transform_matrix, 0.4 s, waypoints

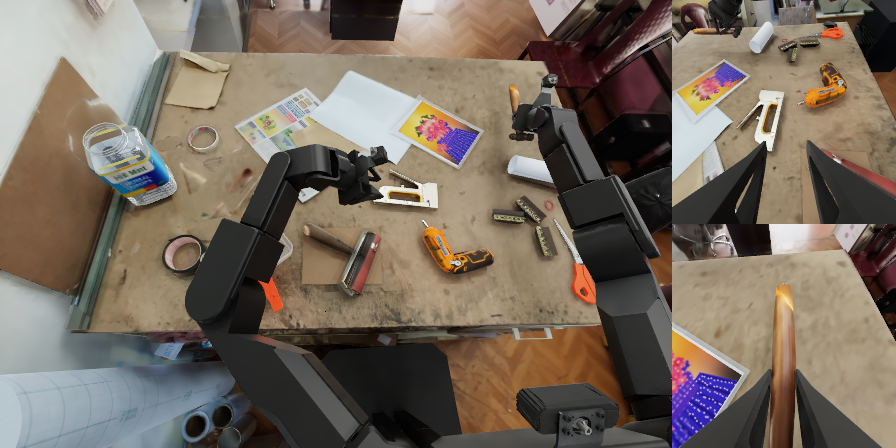R 877 -335 90, 70 -13 -70, -19 -98 -1, 25. L 620 128 170, 3 -80 -60, -100 -1 -3, 42. Base. Camera 284 266 765, 39 -6 -92, -7 -100 4
right matrix: 0.687 -0.188 0.702 0.877 -0.137 -0.982 -0.130 -0.335 0.714 -0.007 -0.700 0.090; gripper: 0.025
left matrix: -0.017 -0.999 0.029 0.620 -0.605 -0.013 -0.796 0.128 0.796 -0.031 -0.604 0.170; gripper: 0.042
base: 0.000 0.000 0.000

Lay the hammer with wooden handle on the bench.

right matrix: 0.687 -0.189 0.702 0.877 -0.137 -0.982 -0.130 -0.336 0.714 -0.007 -0.700 0.090; gripper: 0.000
left matrix: -0.017 -0.999 0.028 0.620 -0.604 -0.012 -0.797 0.128 0.796 -0.031 -0.604 0.170
base: 0.002 -0.019 -0.001
